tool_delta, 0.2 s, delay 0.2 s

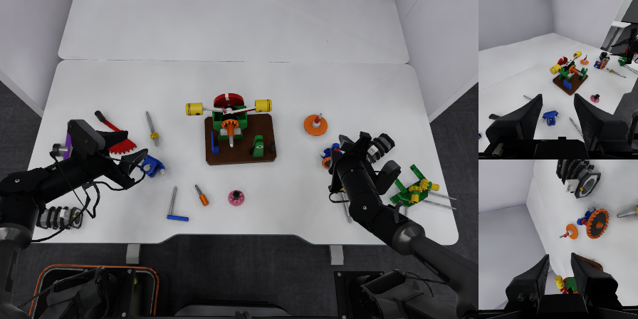R 257 688 324, 1 51 86, -25 83 -49, 39. L -220 613 289, 58 48 65, 75 0 -67, 57. Camera 849, 1 92 39, 100 -2 0

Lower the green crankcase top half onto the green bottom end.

R546509484495509526501 L500500500500500500501
